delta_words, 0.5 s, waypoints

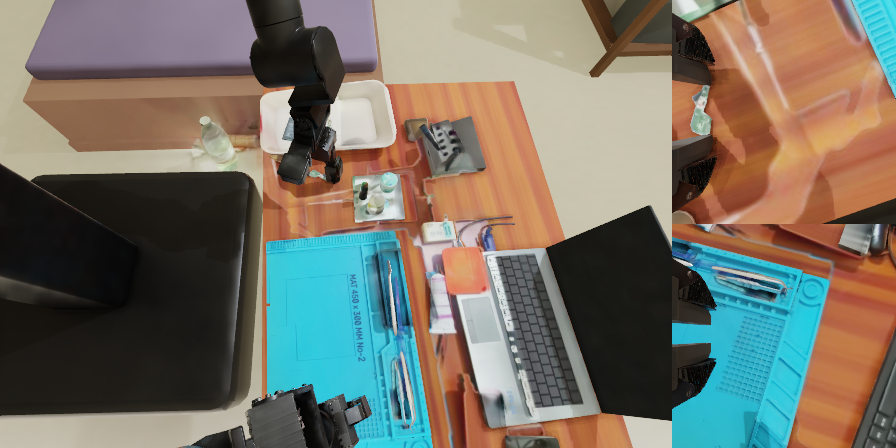R 14 590 -69, 25 97 1, -91 24 -34, 17. L -45 703 428, 0 100 0, -95 0 30, 47. Camera 714, 0 92 39, 100 0 0

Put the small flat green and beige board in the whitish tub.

R right 0 tipaway 0 open 1 L right 1 up 39 tipaway 0 close 7
